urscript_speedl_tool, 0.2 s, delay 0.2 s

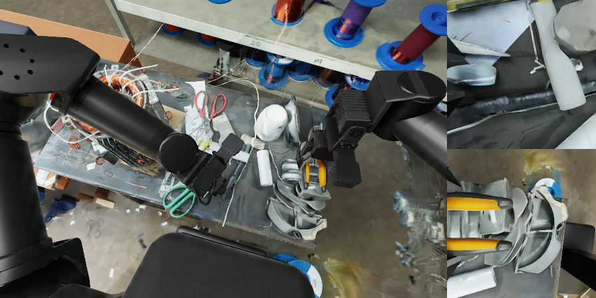R 248 610 166, -4 97 -25, -99 0 14, 68. L -31 706 134, 5 100 7, 79 0 -61, 33. Camera 751, 0 94 33, 100 0 0

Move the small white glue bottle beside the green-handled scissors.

speedl(in_tool([0.000, 0.000, 0.000, 0.00, 0.00, 0.00]), a=5) # right
rq_move(191) # right
speedl(in_tool([-0.045, -0.070, -0.090, -0.01, -0.07, 0.13]), a=5) # left
rq_move(175) # left
